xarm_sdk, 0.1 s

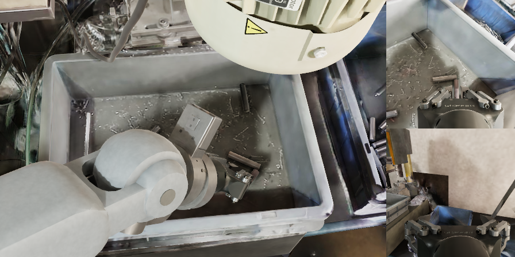R 304 -452 290, 88 38 -28, 39 -92 0, 102. L 433 105 35, 32 -49 -81, -62 -75 21, 17. Camera 159 194 730, 46 -1 -89, -2 -100 0
right.set_servo_cartesian([304.5, -452.3, 290.0, 179.6, -73.7, 23.6])
right.set_gripper_position(850)
left.set_servo_cartesian([432.8, 105.2, 34.8, 165.4, -33.4, -31.5])
left.set_gripper_position(145)

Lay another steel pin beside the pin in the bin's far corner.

left.set_servo_cartesian([435.5, 101.4, 32.4, 165.4, -33.6, -31.5])
left.set_gripper_position(155)
